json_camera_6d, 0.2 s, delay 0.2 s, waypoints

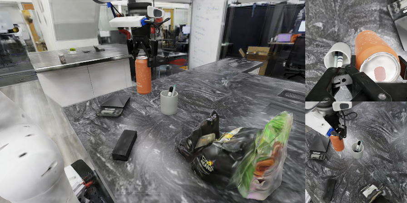R -41 -157 638, 2 89 46, -82 -25 52, 66. Camera 385, -4 -89 -45
{"arm": {"position": [-0.041, -0.157, 0.638], "rotation": [-0.575, 0.390, -0.719, -0.818, -0.249, 0.519], "gripper": 0.066}}

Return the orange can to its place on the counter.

{"arm": {"position": [0.019, -0.160, 0.606], "rotation": [-0.575, 0.390, -0.719, -0.818, -0.237, 0.525], "gripper": 0.026}}
